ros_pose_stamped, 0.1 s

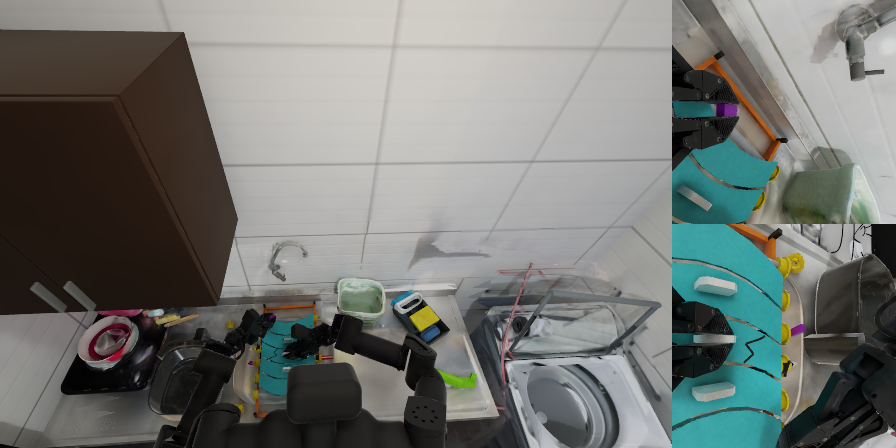R 377 148 82, -6 71 -71, 100 8 0, 8. L 511 224 131, 70 -45 -55, -61 -78 -14, 14. Camera -107 -14 1352, 70 -3 -72, -1 -100 3
right_pose: {position: {x: 0.3772, y: 0.1476, z: 0.0821}, orientation: {x: -0.626, y: -0.679, z: -0.260, w: 0.281}}
right_gripper: {position: 0.0081}
left_pose: {position: {x: 0.5113, y: 0.2235, z: 0.1315}, orientation: {x: 0.821, y: -0.317, z: 0.465, w: 0.094}}
left_gripper: {position: 0.0138}

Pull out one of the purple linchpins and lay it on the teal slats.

right_pose: {position: {x: 0.3771, y: 0.1479, z: 0.0822}, orientation: {x: -0.626, y: -0.679, z: -0.260, w: 0.282}}
right_gripper: {position: 0.0000}
left_pose: {position: {x: 0.5029, y: 0.2239, z: 0.1015}, orientation: {x: 0.813, y: -0.228, z: 0.523, w: 0.117}}
left_gripper: {position: 0.0000}
